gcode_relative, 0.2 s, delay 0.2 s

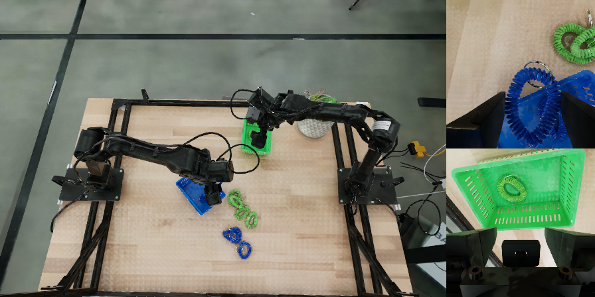R 200 -95 109, 21 35 -91, -95 29 -10, 58. L -1 50 93, 16 -28 -95, -96 -25 -9, 41. Camera -308 18 1030, 42 1 -91, 2 -100 0

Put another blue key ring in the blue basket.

T1 G91 G1 X0.0 Y0.0 Z0.0 A0.0 B0.0 C0.0 S57.3
T2 G91 G1 X0.5 Y0.3 Z2.4 A-0.2 B-0.1 C-0.2 S0.0
